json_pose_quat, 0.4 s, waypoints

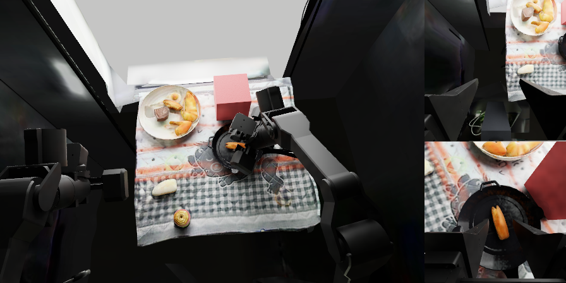R 460 -101 38, 23 43 -87, 88 -47 0, 44. L 328 249 178, 34 0 -94, 1 -100 0, 75. Camera 150 -5 765, 41 -2 -91, -8 -100 -1
{"right": {"position": [0.460, -0.101, 0.038], "rotation": [0.131, -0.829, -0.497, -0.220], "gripper": 0.044}, "left": {"position": [0.328, 0.249, 0.178], "rotation": [0.001, 0.985, 0.003, 0.171], "gripper": 0.075}}

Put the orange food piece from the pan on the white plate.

{"right": {"position": [0.462, -0.099, 0.028], "rotation": [0.129, -0.830, -0.497, -0.219], "gripper": 0.045}, "left": {"gripper": 0.076}}
